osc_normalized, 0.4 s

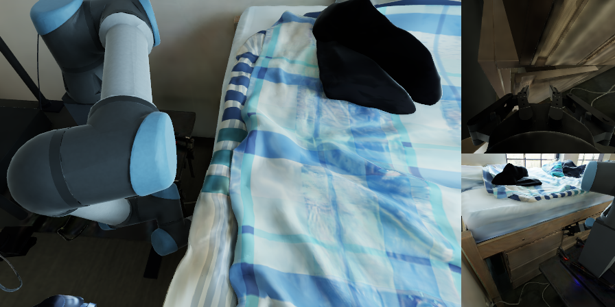R 408 -168 -382, 62 62 -48, -34 -34 -88, 46. Camera 443 -570 483, -6 61 -79, 100 9 0

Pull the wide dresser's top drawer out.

[-0.127, -0.009, 0.005, 0.003, 0.006, 0.130, -0.08]
